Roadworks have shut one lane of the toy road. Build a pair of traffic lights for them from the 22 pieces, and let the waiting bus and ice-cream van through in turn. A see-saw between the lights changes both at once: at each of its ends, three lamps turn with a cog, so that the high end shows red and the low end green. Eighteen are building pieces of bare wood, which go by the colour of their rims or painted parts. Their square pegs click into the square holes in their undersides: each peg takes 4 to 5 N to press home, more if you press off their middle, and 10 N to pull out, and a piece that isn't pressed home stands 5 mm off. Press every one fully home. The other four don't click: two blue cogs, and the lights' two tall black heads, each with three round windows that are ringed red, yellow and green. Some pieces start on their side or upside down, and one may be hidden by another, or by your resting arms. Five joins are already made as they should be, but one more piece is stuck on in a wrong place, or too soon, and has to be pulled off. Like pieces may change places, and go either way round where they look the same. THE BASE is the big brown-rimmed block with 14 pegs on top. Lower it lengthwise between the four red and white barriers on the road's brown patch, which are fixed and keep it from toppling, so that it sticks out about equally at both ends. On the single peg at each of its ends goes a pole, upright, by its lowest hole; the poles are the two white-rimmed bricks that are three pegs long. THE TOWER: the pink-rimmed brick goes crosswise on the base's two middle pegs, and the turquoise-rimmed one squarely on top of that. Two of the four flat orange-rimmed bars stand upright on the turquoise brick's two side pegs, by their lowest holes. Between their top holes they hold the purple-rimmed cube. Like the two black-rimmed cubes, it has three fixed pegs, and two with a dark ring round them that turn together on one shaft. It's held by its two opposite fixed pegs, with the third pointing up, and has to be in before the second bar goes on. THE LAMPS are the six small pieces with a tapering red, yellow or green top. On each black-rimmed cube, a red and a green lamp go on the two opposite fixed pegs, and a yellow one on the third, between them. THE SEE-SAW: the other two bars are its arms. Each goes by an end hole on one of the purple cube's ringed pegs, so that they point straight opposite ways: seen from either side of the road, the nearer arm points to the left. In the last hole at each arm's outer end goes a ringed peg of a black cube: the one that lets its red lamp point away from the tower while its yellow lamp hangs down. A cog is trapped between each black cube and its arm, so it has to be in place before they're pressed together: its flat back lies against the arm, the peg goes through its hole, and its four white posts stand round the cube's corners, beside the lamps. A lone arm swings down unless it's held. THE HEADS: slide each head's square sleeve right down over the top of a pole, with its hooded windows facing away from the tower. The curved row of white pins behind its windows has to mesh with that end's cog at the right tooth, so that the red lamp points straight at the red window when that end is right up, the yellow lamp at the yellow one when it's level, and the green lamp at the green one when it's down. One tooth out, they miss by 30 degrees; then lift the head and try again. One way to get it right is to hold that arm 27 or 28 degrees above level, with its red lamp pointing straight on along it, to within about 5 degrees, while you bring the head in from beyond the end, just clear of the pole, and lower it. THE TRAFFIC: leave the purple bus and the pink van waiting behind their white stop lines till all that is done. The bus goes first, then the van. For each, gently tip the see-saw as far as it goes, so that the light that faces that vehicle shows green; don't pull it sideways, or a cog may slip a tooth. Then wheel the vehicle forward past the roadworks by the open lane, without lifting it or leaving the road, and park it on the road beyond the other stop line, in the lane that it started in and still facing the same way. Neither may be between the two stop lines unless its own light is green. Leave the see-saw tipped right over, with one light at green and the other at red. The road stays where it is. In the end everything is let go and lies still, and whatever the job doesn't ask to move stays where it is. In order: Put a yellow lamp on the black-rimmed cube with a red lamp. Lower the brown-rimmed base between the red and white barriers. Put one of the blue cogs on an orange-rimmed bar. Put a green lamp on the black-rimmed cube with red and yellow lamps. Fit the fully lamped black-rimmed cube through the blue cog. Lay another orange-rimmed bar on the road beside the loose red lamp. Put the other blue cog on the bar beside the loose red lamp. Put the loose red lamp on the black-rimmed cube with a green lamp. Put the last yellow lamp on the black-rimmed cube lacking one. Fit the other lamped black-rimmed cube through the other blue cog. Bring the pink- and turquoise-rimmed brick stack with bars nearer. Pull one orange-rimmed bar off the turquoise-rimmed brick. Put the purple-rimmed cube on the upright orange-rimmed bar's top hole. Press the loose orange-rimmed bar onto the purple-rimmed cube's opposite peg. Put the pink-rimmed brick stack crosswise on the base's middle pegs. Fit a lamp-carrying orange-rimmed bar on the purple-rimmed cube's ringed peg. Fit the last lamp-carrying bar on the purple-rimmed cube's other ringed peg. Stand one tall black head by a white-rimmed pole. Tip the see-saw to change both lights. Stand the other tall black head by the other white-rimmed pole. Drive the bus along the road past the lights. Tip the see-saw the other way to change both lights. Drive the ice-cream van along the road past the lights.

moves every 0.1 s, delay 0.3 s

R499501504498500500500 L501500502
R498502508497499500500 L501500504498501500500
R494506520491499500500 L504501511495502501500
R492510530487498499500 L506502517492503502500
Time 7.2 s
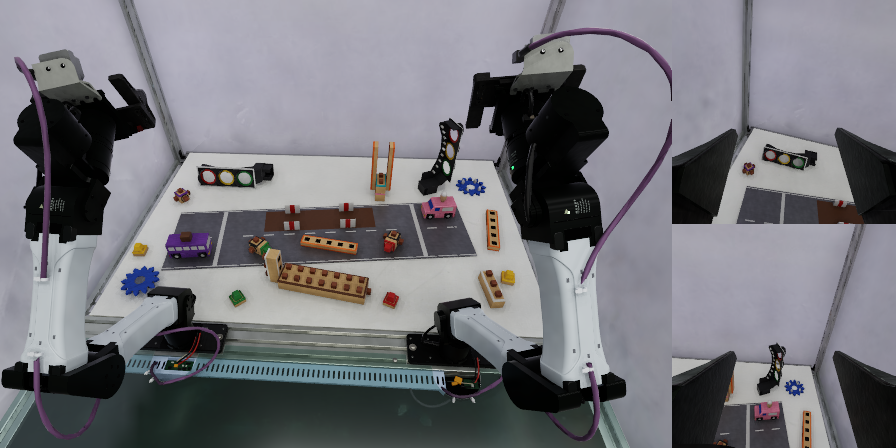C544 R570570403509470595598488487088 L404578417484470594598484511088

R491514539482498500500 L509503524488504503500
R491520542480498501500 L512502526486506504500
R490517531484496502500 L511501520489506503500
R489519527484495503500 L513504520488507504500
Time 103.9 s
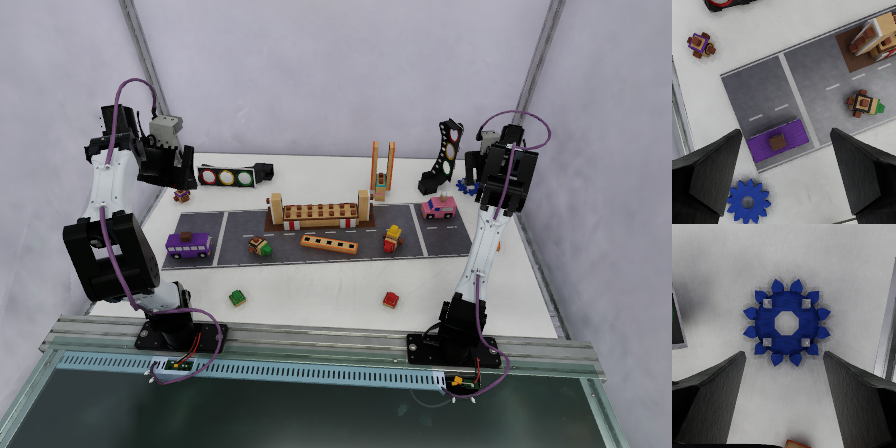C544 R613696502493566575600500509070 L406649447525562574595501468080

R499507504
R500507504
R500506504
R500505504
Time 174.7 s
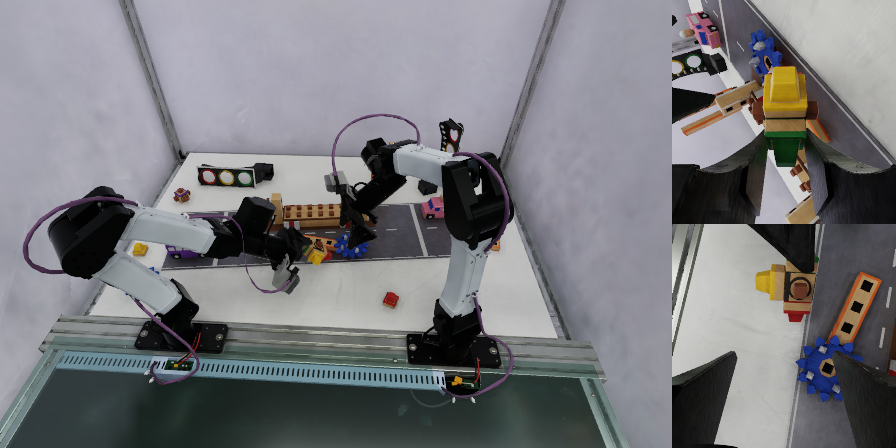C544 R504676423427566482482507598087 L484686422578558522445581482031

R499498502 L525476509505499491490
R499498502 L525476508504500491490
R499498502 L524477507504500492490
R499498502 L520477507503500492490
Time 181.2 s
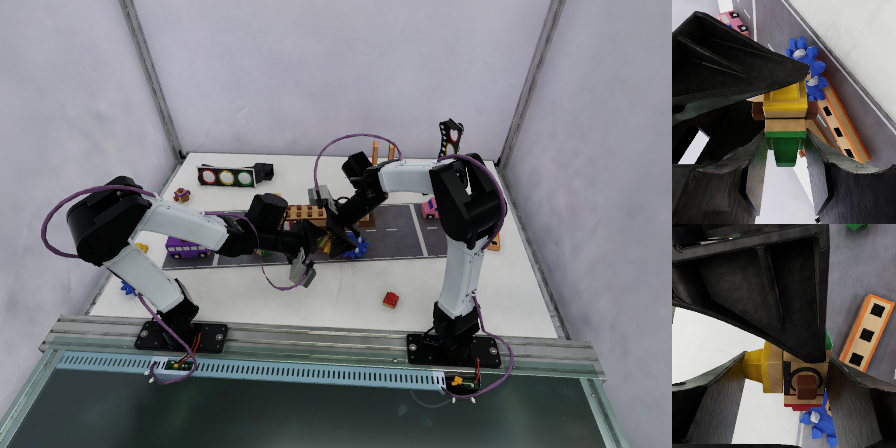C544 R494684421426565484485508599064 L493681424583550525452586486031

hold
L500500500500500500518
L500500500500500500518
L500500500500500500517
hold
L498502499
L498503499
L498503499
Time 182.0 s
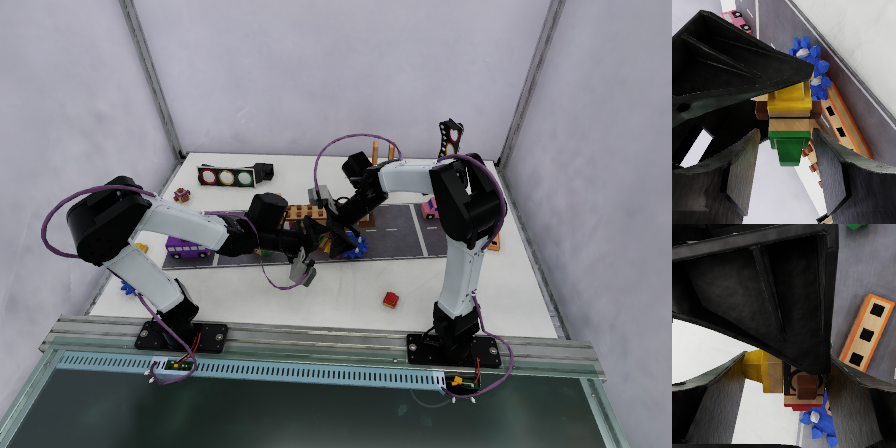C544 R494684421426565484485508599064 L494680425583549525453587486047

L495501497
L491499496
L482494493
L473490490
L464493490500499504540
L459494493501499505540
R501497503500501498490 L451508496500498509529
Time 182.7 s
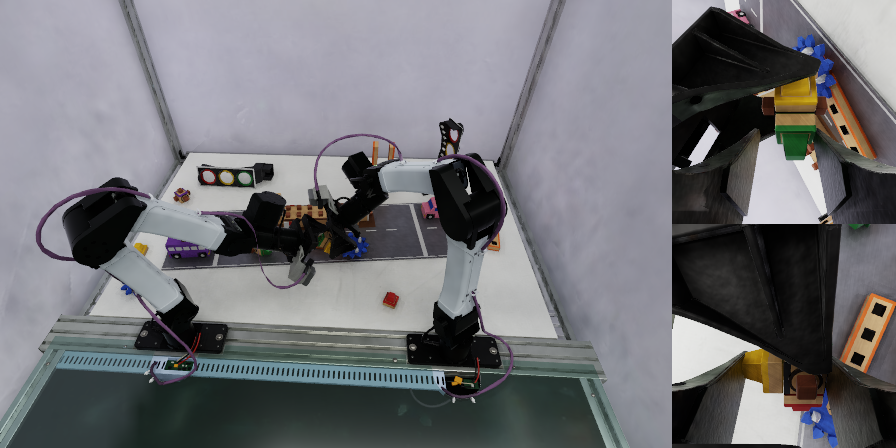C544 R494684421426565483485509599064 L493679424584548525453587487047

R501494505500502497490 L444527496497498515500
R501493506500502497490 L452536494496499516500
R502488511501505494490 L453540489494500518500
R504486516502507491490 L452541485493500519500
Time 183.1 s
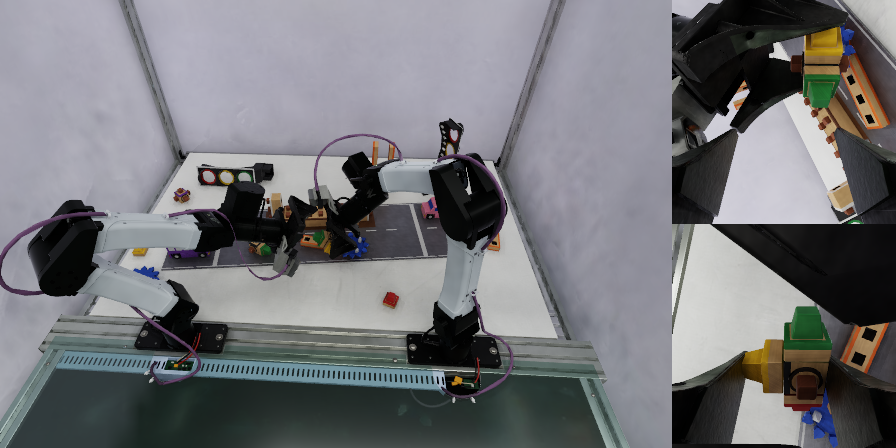C544 R494685420427566483486509599064 L483668424585544530457590490087

R505486516501508489490 L451540485493499518500
R509490519501511485490 L452541478491499521500
R514496519500513481490 L456545470488500525500
R518502520500515477490 L468546464485500529500
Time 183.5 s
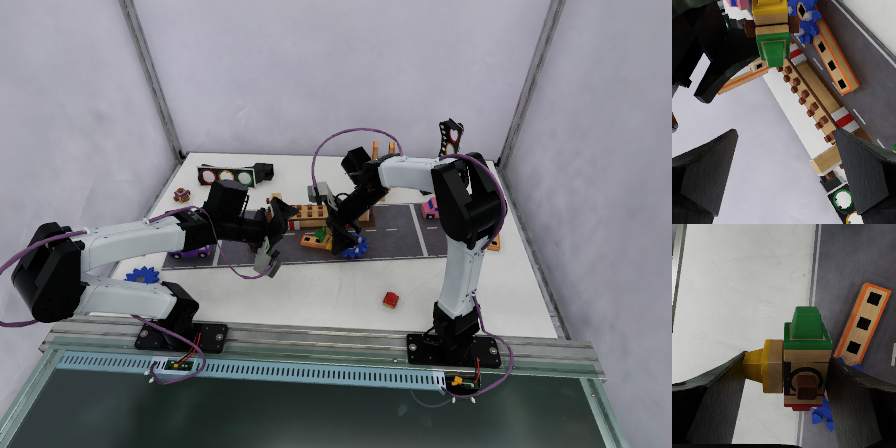C544 R496682423430570486490509599063 L471670426579552533449585489087

R520504519500516476490 L477540465486498531500
R521509519501517476490 L495527467491497530500
R522512519502517476490 L504517472495494528500
R519518517503514480490 L509514477500491524500
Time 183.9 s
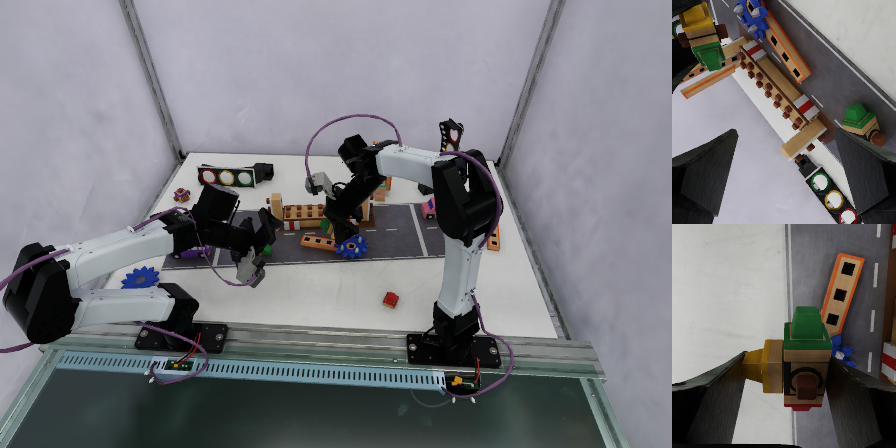C544 R499680428439579494500508600063 L462676421570564531438577484087

R514520515503512484490 L510508481505488520500
R509517512503508489490 L505505489507487515500
R504517509503506493490 L506498489509488510500
R500519507502504496490 L508496488511489507500
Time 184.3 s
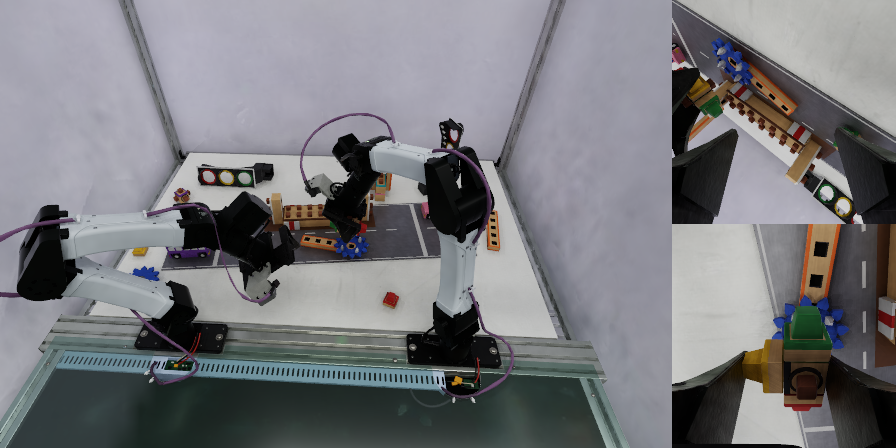C544 R506683433459591502517505598063 L471680407554581522419557486087

R498522506502502497490 L512495483512491506500
R497521504 L514495478512493503500
R496518504 L512494480513492501500
R496514504 L511493480513492499500
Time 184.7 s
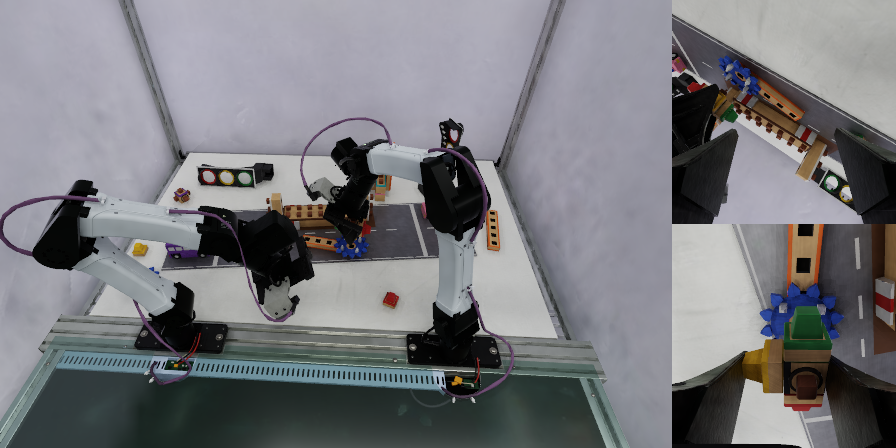C544 R509686434466594505522503597064 L477680401548583528416553487087

R495511504 L505494490511492499500
R496510503 L504493492511493498500
R496509502 L502492494510493497500
R497508501 L504492491510495497500
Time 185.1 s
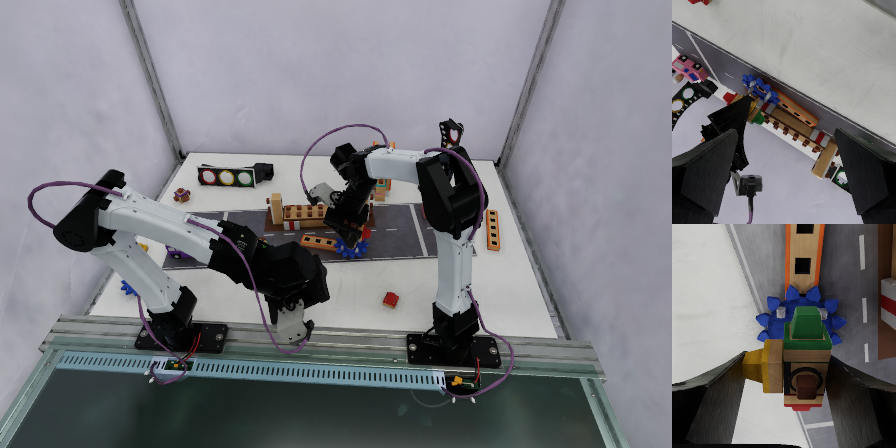C544 R509690435467594506523502597064 L486679387548580534416554493087

R497508501 L504493490509496497500
R497508501 L501494495509496497500
R497507501 L499495500508495498500
R497507501 L498495502508496499500
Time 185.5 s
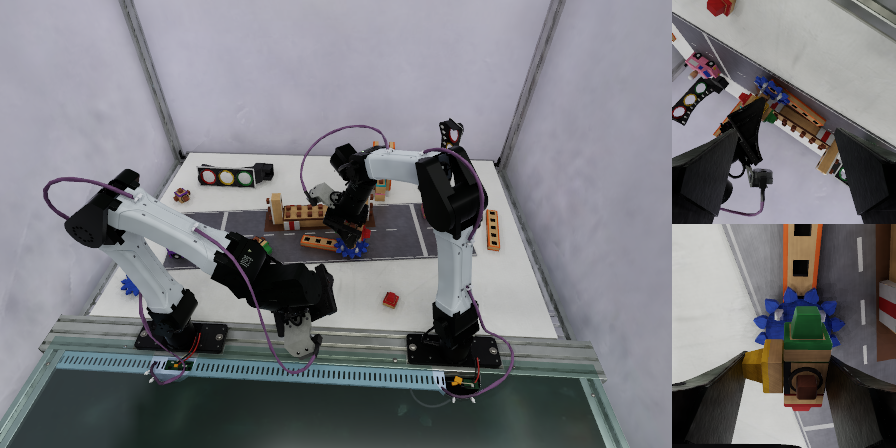C544 R509691435467594506523502597064 L490677381551577539418557495087

R497507501 L498495502507496499500
R497507501 L498495502507496499500
R497507501 L498495501507497499500
R497507501 L498496501507497499500
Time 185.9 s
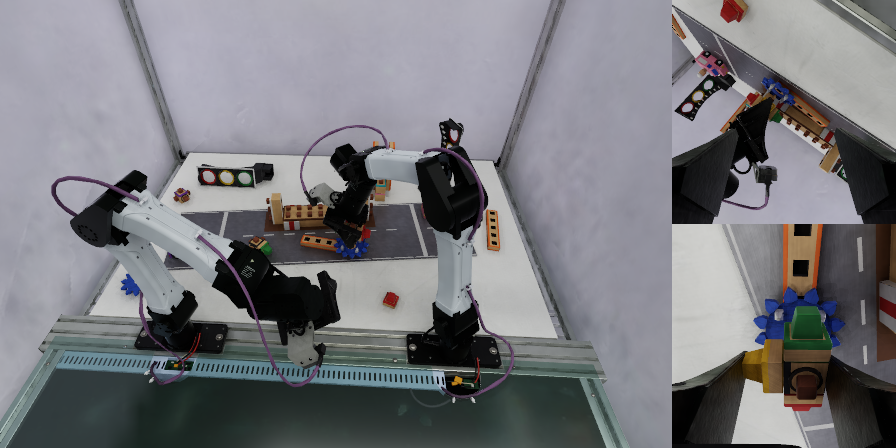C544 R509691435467594506523502597064 L491677378553574541420559496087

R499505501 L497496503507497500500
R499502501 L497496505506497500500
L496496508506497500500
L495497509506497501500
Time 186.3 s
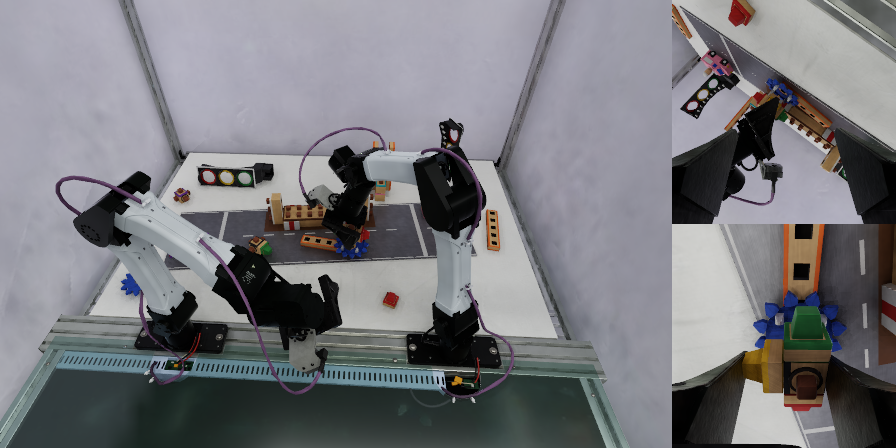C544 R508693435468594506523502597064 L492676375554573542421561497087

L494497509506497501500
L494497509506497501500
L494497509506497501500
L494498509506497501500
L494498509506497501500
L494498509506497501500
L494498509506497502500
L494498508506497502500
L494499508505498502500
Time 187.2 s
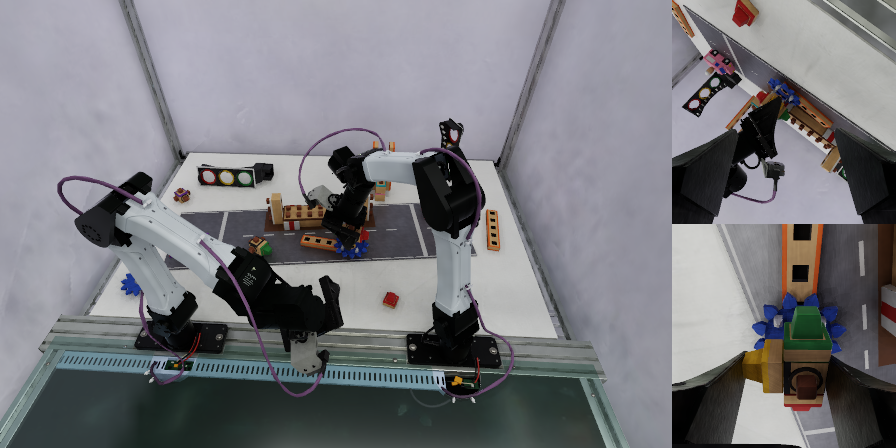C544 R508693435468594507523501597064 L493676375555572542422562497087

L494499507505498502500
L494498506504498502500
L494499506504498502500
L494499506504499502500
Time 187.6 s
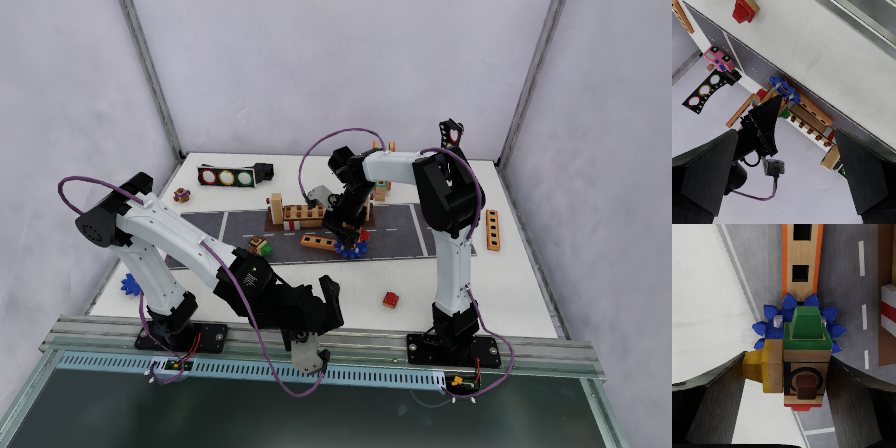C544 R508693435468594507523501597064 L493675375555571544422562497087

L494499506504499502500
L494499506504499502500
L494499506504499502500
L494499506504499502500
L494499506504499502500
L494499506504499502500
L495500505504499502500
L495500504503500502500
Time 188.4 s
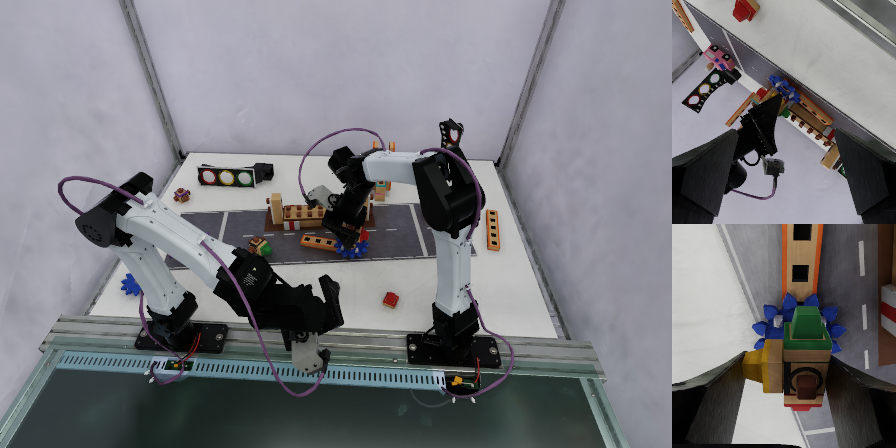C544 R508693435468594507523501597064 L493675375555571544422563496087

L496501503
L496501502
L497502502
R501502499 L497502502
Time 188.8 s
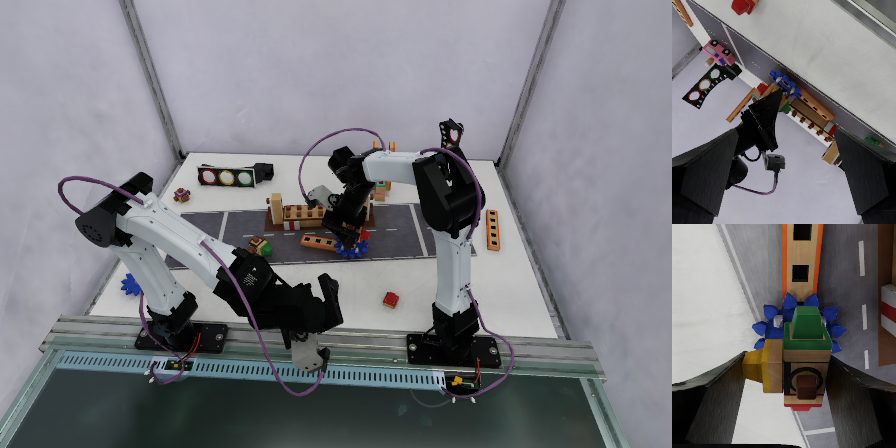C544 R508693435468594507523501597064 L492675376554570547422562497087

R501503499 L497502502
R501505498 L497502502
R500505498 L497502502
R499505499 L497502501
R499504499502501500490 L497502501
R499502500 L497502501
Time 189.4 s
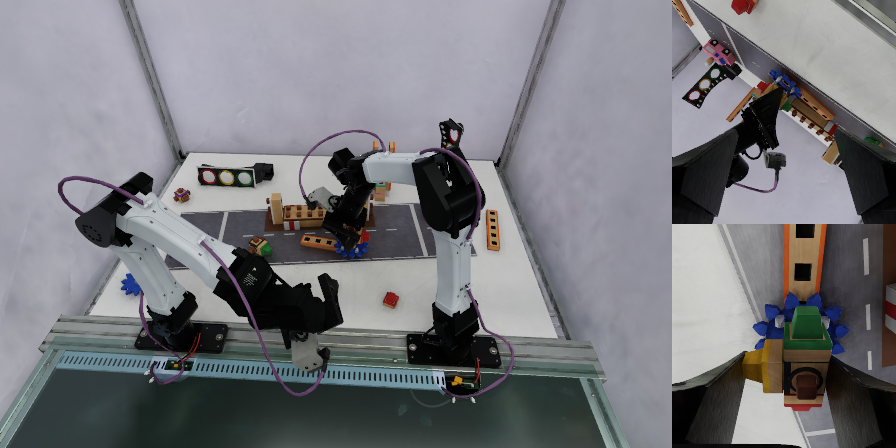C544 R508694435468595506523502597064 L492675376554570547422562497087

L497502501
R499498502 L497502501
R499496503 L497502501
R499496503 L498502501
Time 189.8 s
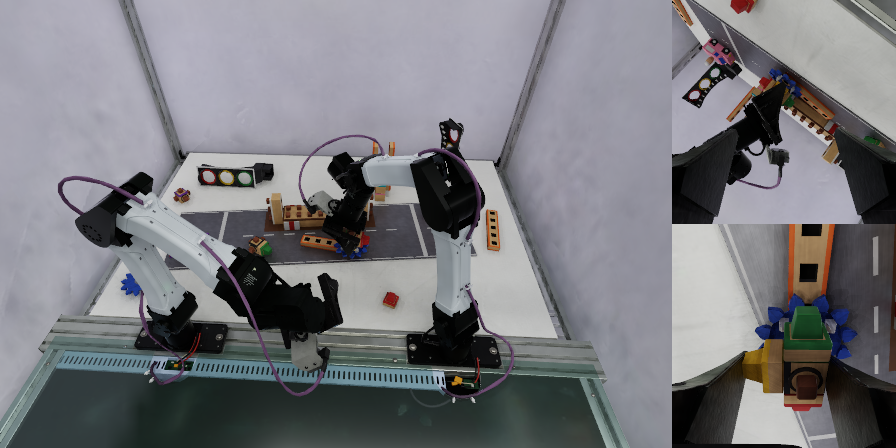C544 R508696434469595506524502597063 L492675377554570547422562497087

R500496502 L498502501
R500497502 L498502501
R500497501 L498502501
R500497501 L498502501
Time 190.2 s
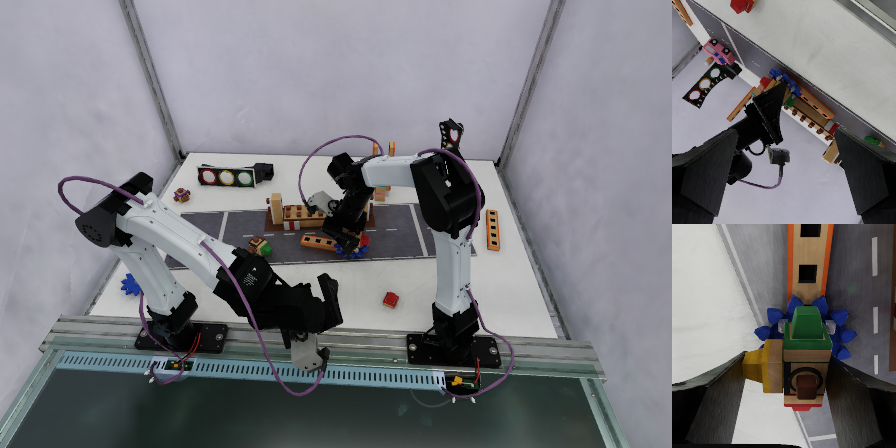C544 R508696434469595507524501597063 L492675377554570547422562498087

R500497501 L498502501
R500497501 L498502501
R500497501 L498502501
R500496501 L498501500
R500496501
R500497501
R500497501
R500497501
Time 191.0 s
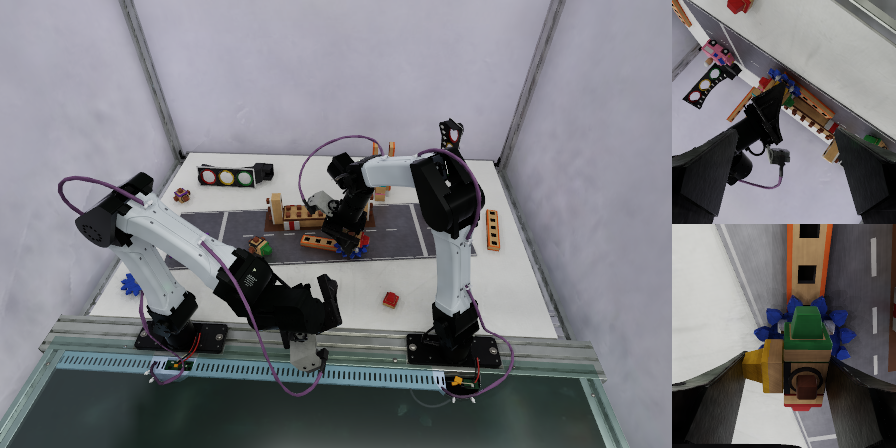C544 R508696434469595507524501597064 L492675377553570547421561499087

R500496501
R500497501
R500497501
R500497501
R500497501
R500497501
R500497501
R500497501
R500499501500500501490
R500502501499500500490
R500503501
R500504501
R500505501498500500490
R500507501
R500507500
R500507500
R500507500
R500507500497500499490
R501507500497500499490
R500507500497500499490
R500507500
R500507500
R500507500
R500506500
R500505500
R500502500
R500502500
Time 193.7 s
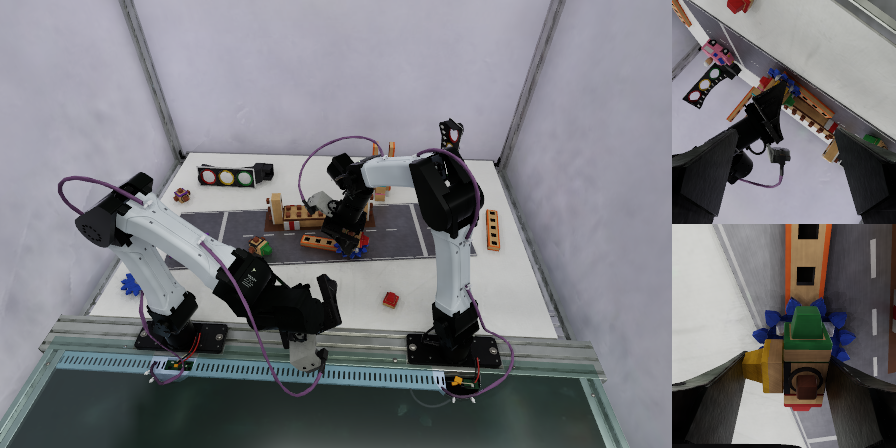C544 R508697434469595507524501597064 L492675377553570547421561498087

R500502500
R502502501499501499490
R504503502
R506503503499501498490
R507503503
R507503503500501497490
R508503503500501496490
R509503504500501496490
R510503504500501496490
R509503503500501497490
R508502503
R505502501499501499490
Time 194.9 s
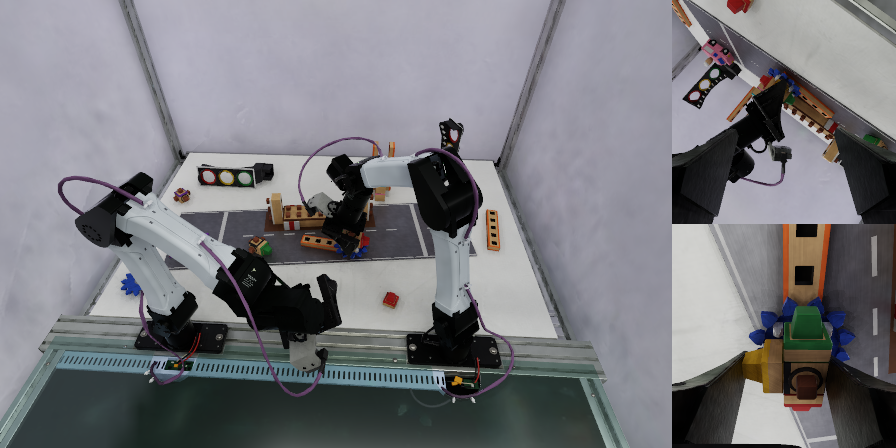C544 R508698435470595507524500597064 L492675377553570547421561498087

R501502499499500500490
R499502498498499501490
R496502497498499502490
R496502497498499502490
R496502497498499502490
R498502498498500502490
R498502498498500502490
R498502499
R498502498
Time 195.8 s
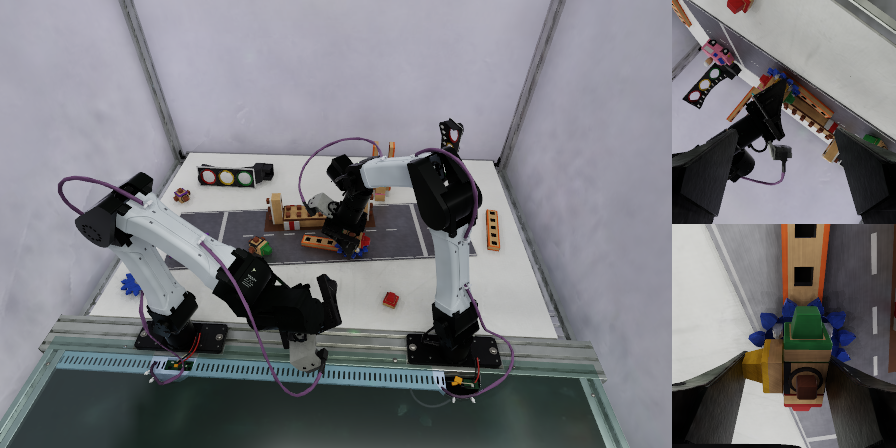C544 R509698435471595507525500597064 L492675377553570547421561498087

R498502499
R498502499
R498501499
R498501499
R498501499
R498501499
R498501499
R498501499
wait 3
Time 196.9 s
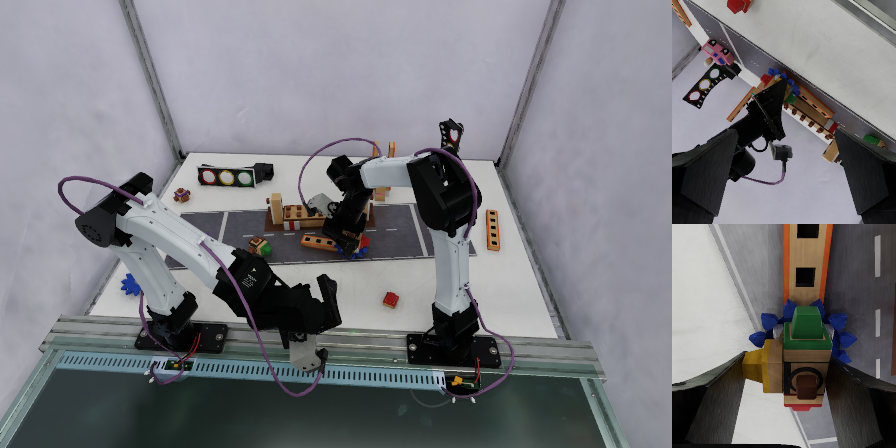C544 R508699434470595506524502597064 L492675377553570547421561498087

hold
R504507495497500499490
R508514489495500497490
R510519485493500495490
R513522482492500494490
R515524480491500493490
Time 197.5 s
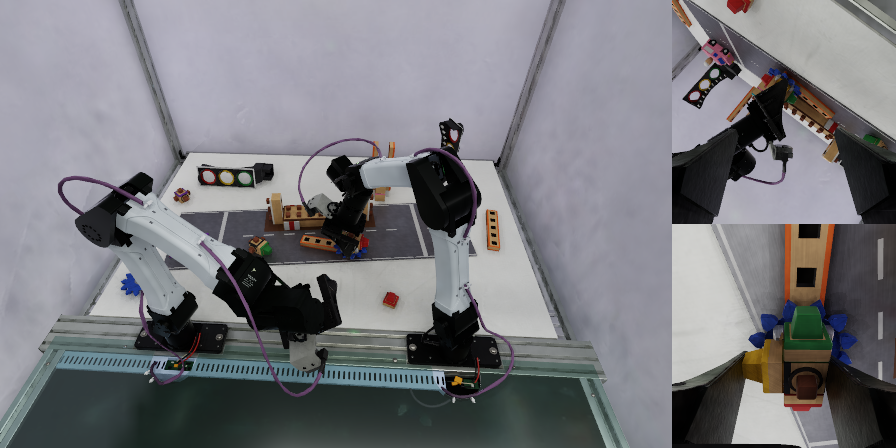C544 R508699434469595505524502597064 L492675377553570547421561498087

R515522480491500493490
R517524478490501493490
R518526476490501492490
R519528474489501492490
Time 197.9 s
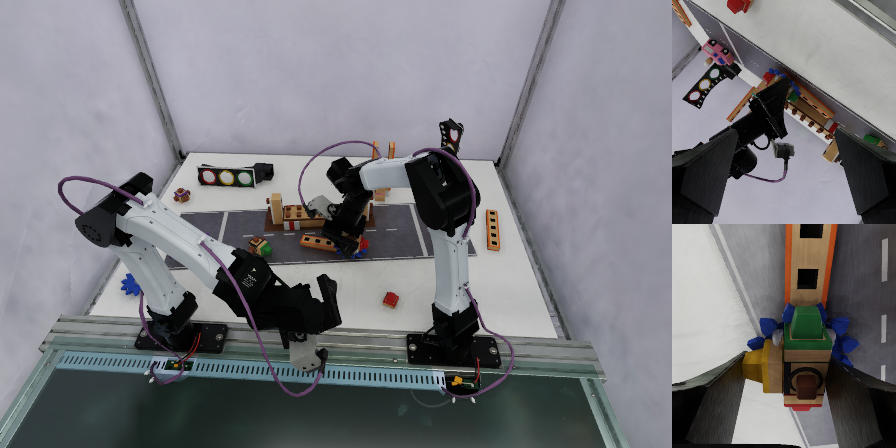C544 R508700434469595505524503597064 L492675377553570547421561498087

R520530473488501491490
R521532471487501490490
R522534469486501489490
R522534470486501489490
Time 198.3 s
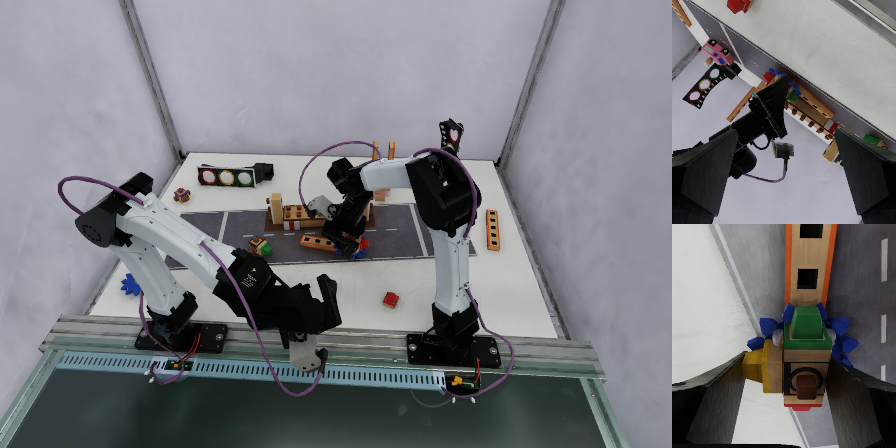C544 R508700434469595506524502597064 L492675377553570547421561498087

R523533470485501489490
R523533470485501489490
R523533470486501489490
R522533470486501489490
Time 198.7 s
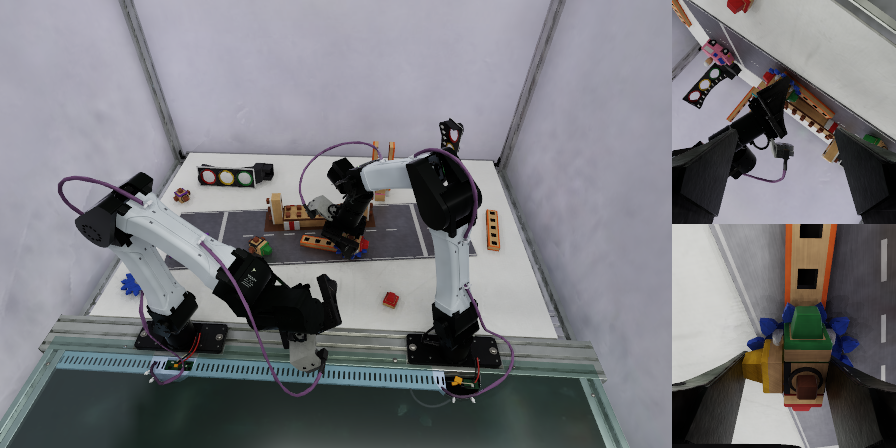C544 R508700434468595506524502597064 L492675377553570547421561498087

R522533471486501489490
R522533471486501489490
R522533471486501489490
R522533471486501489490
R522533471486501489490
R520530474487501490490
R518526477489501491490
R515523480491501493490
R513520482492500494490
R511517485493500494490
R509514488495500496490
R507510491497500497490
R505507495498500498490
R503504498500500499490
R500501501502500500490
R501501500502494500490
R502501499501488500490
R503501498501482500490
R504501497501478500490
R505501496500476499490
R505501496500475499490
R505500497499474499490
R505500497499474499490
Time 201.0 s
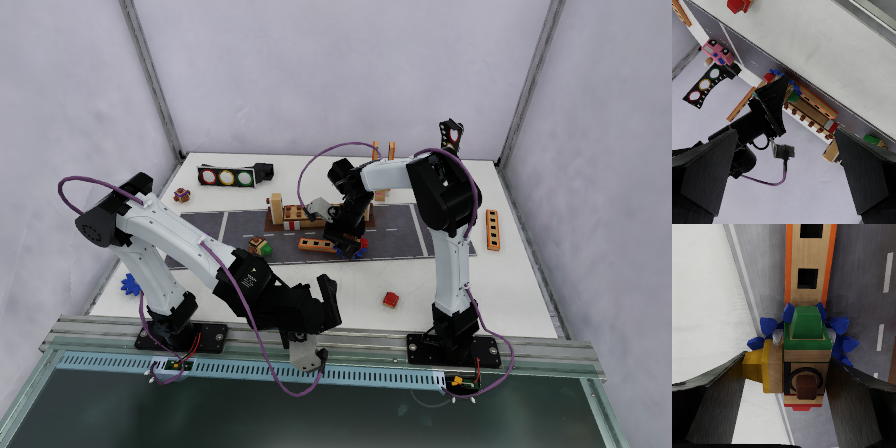C544 R508700434467594504512500599064 L492675377553570547421561498087

R505500497499473500490
R505500497499473500490
R504500497499480500490
R503500498499486500490
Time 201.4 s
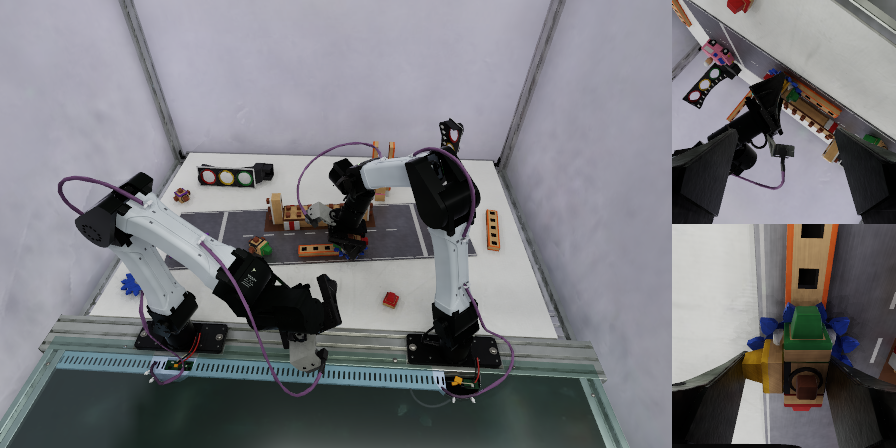C544 R508700433467594498493500600064 L492675377553570547421561498087

R502500498499491500490
R502500498499494500490
R502500498498496500522
R501500498498497500522
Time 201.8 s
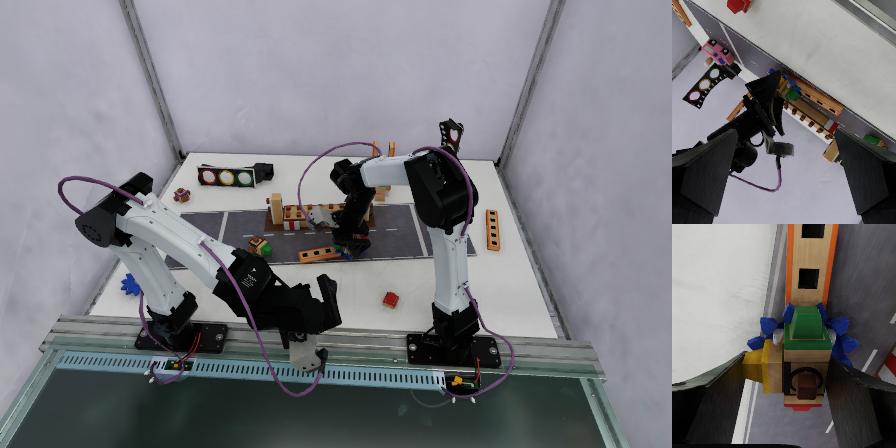C544 R509700433468594492475499597064 L492675377553570547421561498087

R502500498498497500521
R502500499499497499500
R502500500
R502500500
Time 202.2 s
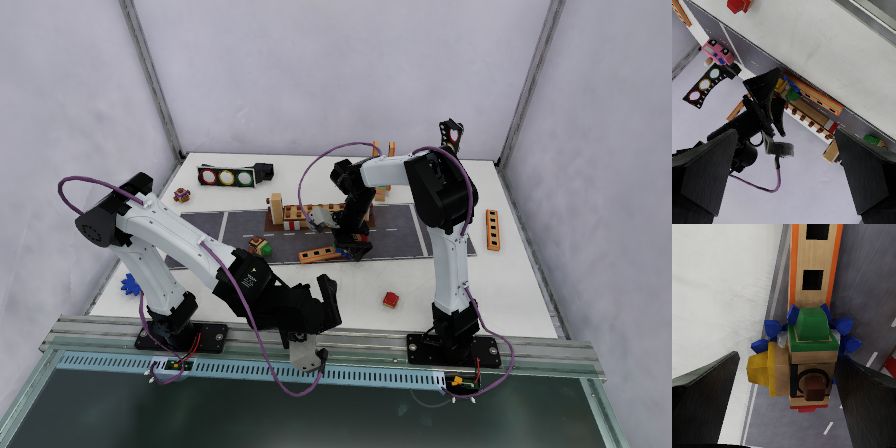C544 R509700433468594491473500596083 L492675377553570547421561498087

R502500499
R502499499
R502499499
R502499499
R502499499
R502499499
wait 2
R502499499
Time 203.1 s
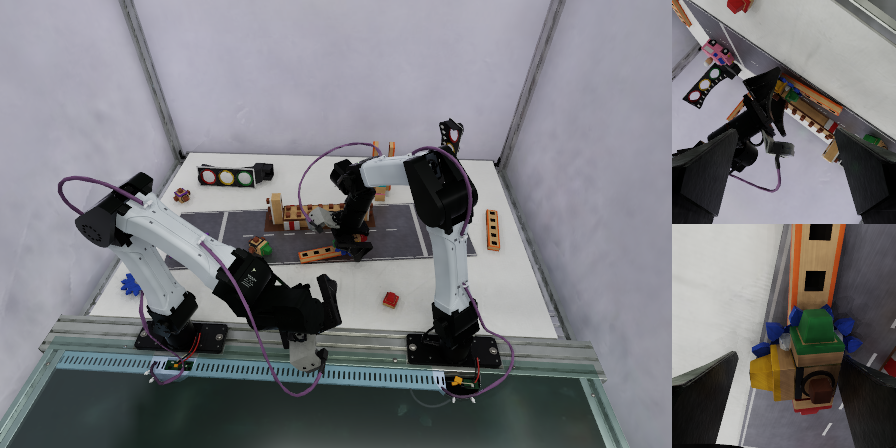C544 R509701433468594491472500596084 L492675377553570547421561498087

hold
hold
hold
hold
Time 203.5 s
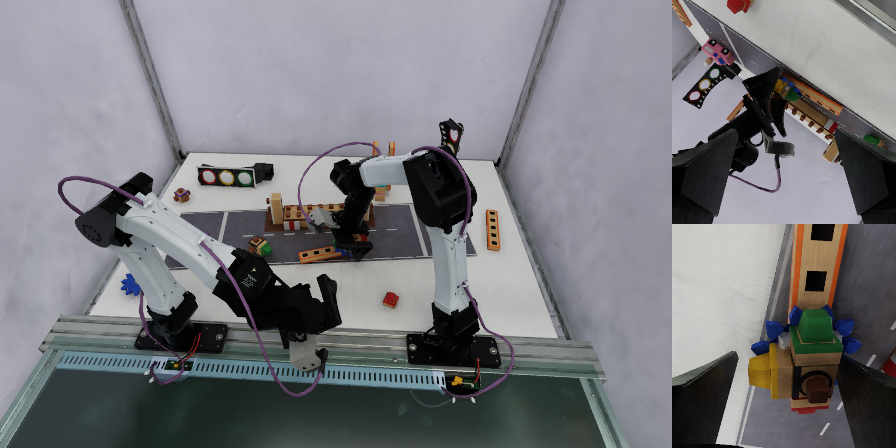C544 R509700433469594490470500595084 L492675377553570547421561498087

R501495500 L498495505499498500500
R500491501 L495490509497496499500
R500480501 L489482520494491498500
R500471502 L485474529490486496500
R501464502500502500500 L482474538486481495500
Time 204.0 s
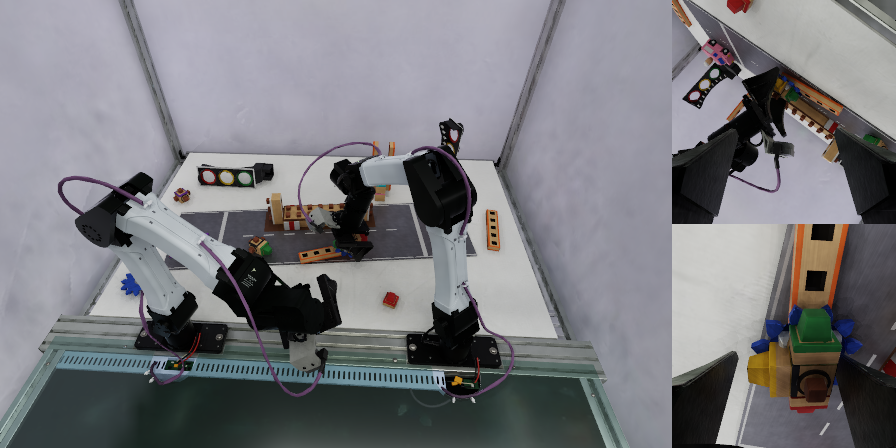C544 R509700433469594490470501595084 L491675377553570547421561499087

R503459500 L480479539484479495500
R504468498 L484491526487485498500
R511470502500506499500 L483496523487485498500
R517471506500511499500 L483496523486484497500
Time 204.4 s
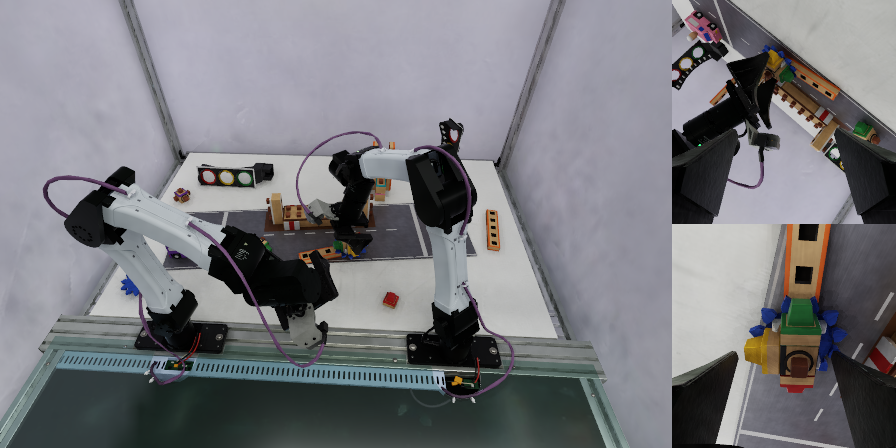C544 R509695434469594489470501595084 L488668384551571549424564487087

R525470517501518499500 L479493530484480494500
R531471523502523499500 L477489533483478491500
R536474524502526498500 L477490529483478490500
R538476523502527497500 L477492526483479490500
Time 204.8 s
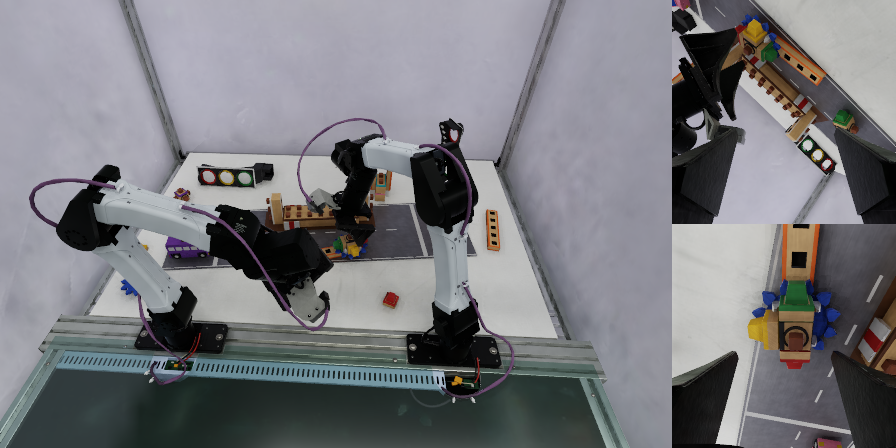C544 R511687436469595489475503597084 L482665396543575550431563465087

R539477523502528496470 L477493523483479490500
R540478522502528496470 L476494522484479489500
R542481521502529496478 L476493520484479488500
R543484520501529496500 L476493519485479487500
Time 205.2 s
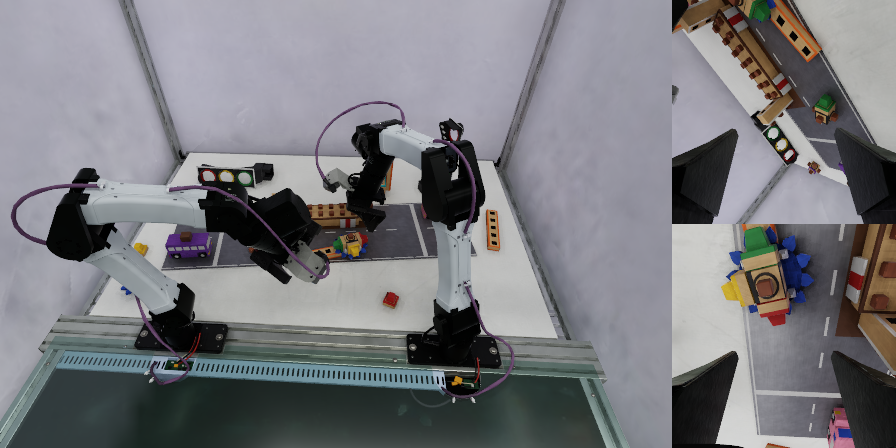C544 R522681444468595496498503600081 L474662407537578550448562442087

R544486518501529496500 L477493517485479486500
R544487518501529496500 L478493516486479485500
R544490516501529496500 L478492515487479484500
R545493516500529496500 L479491514488480484500
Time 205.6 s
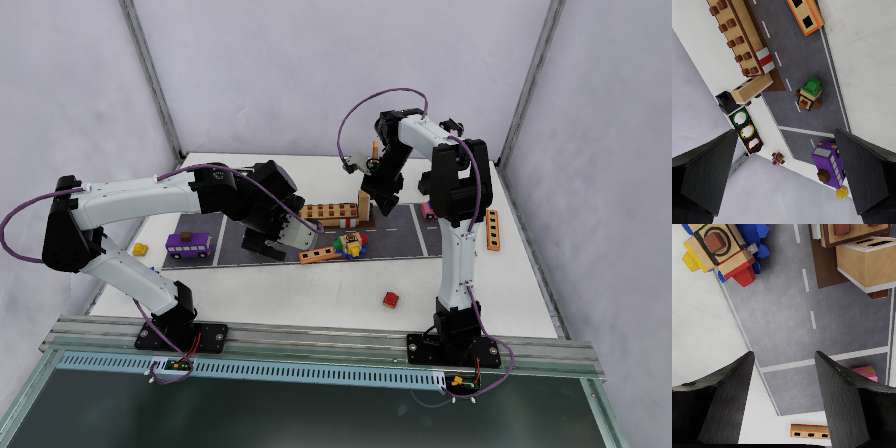C544 R534677450469595505524503597055 L465660416532581549470558425087

R545495515500529496500 L479490513488480483500
R546497514501529496500 L479490512489480482500
R546499512501529496500 L480490511490480482500
R547499512502529496500 L480490510491480481500
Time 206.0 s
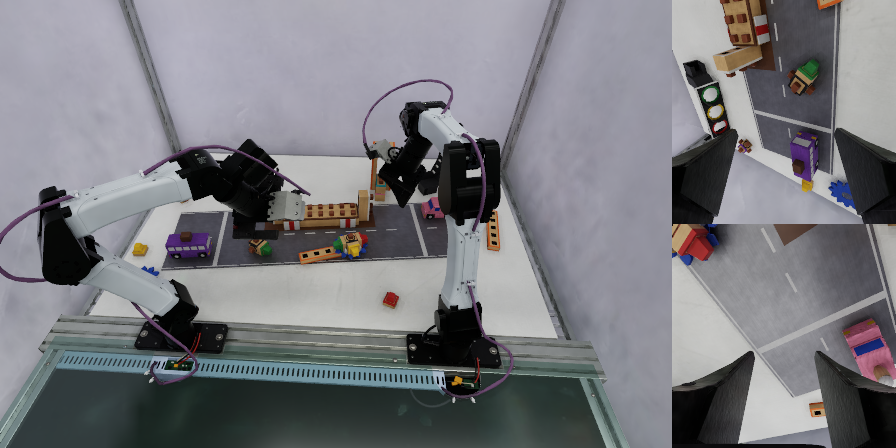C544 R547674455472595512549503587055 L455658423530582549496553415087

R547501513503530496500 L481489510492480480500
R548502515503530496500 L481488511493480480500
R548505514503530497500 L482487510494480479500
R549507513503529497500 L482486510495481479500
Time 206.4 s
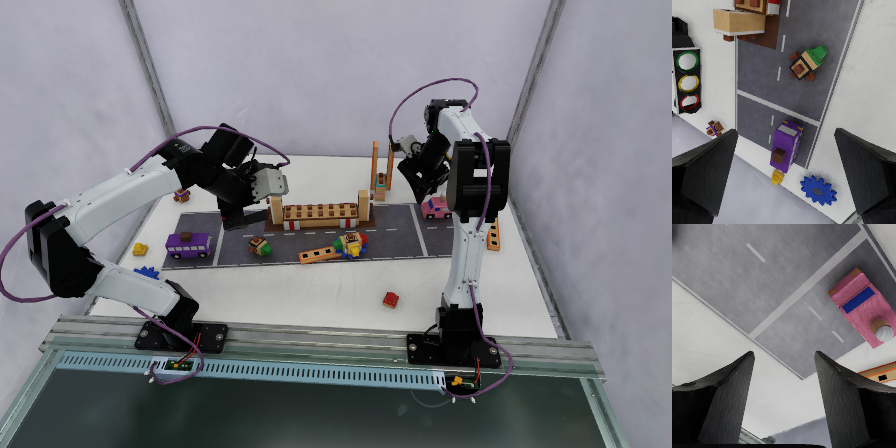C544 R561674456477596517570504571055 L446656428529581550523545414087

R549507512504529496500 L482486510496481479500
R550508510504529496500 L482485511497481479500
R550511507504529496500 L482485511498482478500
R550515505503530496500 L481485511499482478500
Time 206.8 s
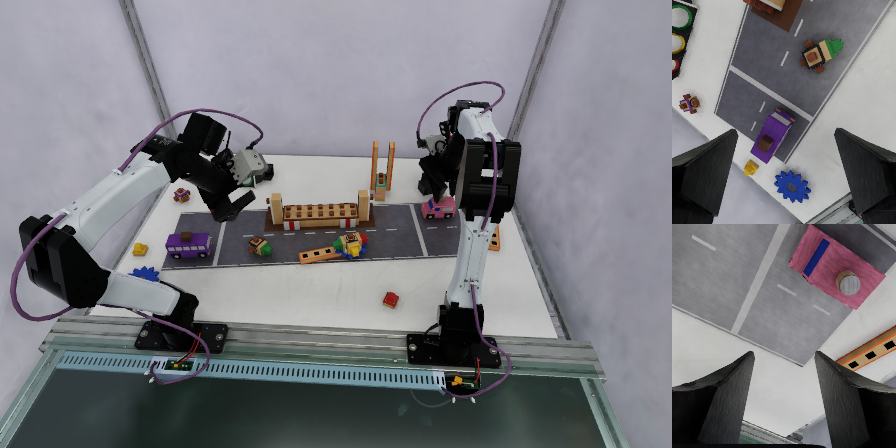C544 R573675457482596521585505552055 L437655432528580553547537420087

R536514503502522496500 L491487508500488482500
R536516501502522496500 L492485510502489483500
R537516500502523497500 L489483512504488482500
R531514500502519497500 L490484512504490484500
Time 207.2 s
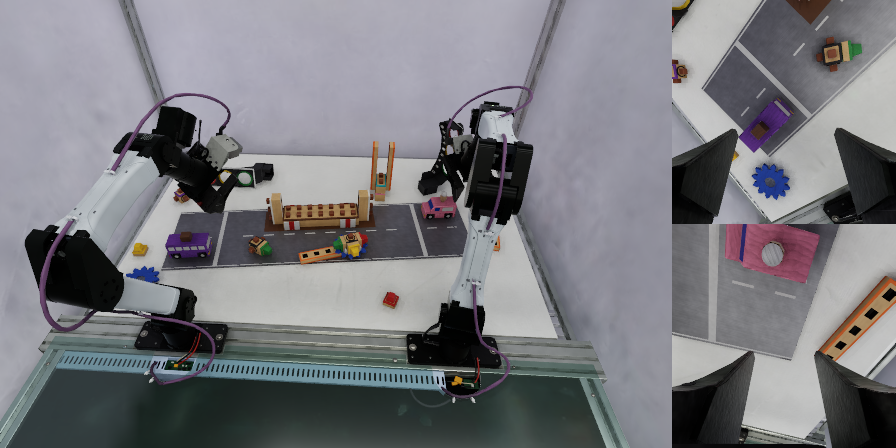C544 R587676458489596527596503528055 L427653435527577558570526433087

R538514498502522497500 L485483515506488484500
R539516497502522496500 L486483517507489484500
R531515498502519496500 L488483517507490485500
R531516498502518496500 L486486520508491487500
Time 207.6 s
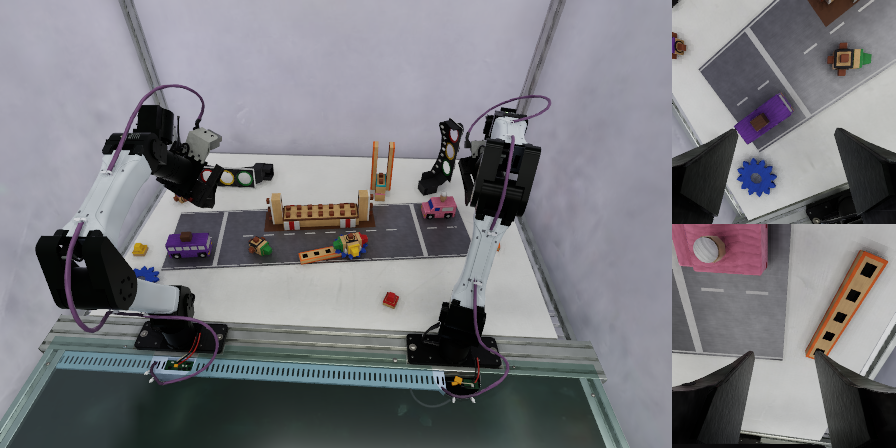C544 R598680457494595529600504507055 L419651437525575561583516447087

R527515499502516496500 L489489521508494488500
R524515500502515496500 L487491523508494488500
R523514499502513496500 L488494521506495489500
R519515500501511496500 L493497520505498491500
